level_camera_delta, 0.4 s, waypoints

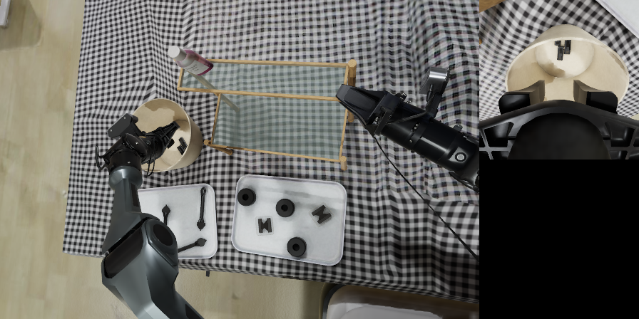R 3 565 187, -82 1 57, -1 -100 0, 9. L -452 760 159, -19 94 28, -80 1 -60, 39. Camera 931, -30 95 13, 95 30 0

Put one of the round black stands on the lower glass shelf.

R500500500500500500491 L538488436507504509536
